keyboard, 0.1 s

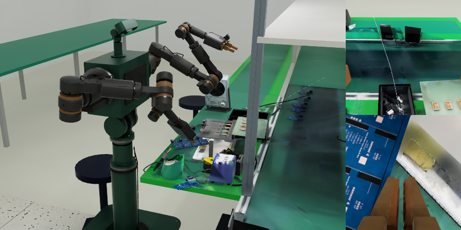R 100 813 1837, 55 79 26, 50 -6 -86, 3. L 313 381 2032, 87 37 -32, -34 -1 -94, 72. Camera 857, 0 34 94, 100 0 0

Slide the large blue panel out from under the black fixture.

R> d1 f1 w1 x1
